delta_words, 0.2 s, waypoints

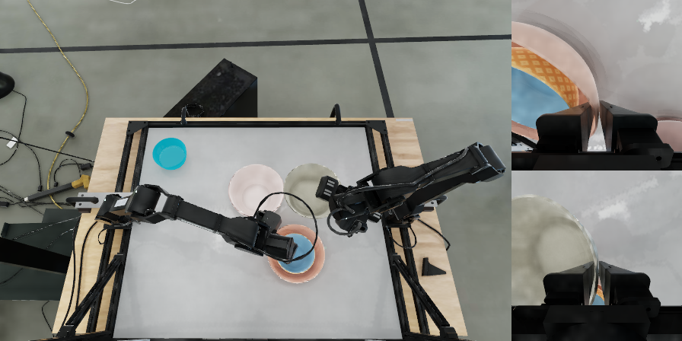R 228 827 287, -24 92 30, 90 33 -29, 4. L 46 960 202, 34 91 23, -85 19 50, 5. Camera 1008, -1 91 42, 100 1 0

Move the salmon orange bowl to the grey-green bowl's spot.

R right 0 tipaway 0 close 4 L left 1 up 8 tipaway 0 close 5
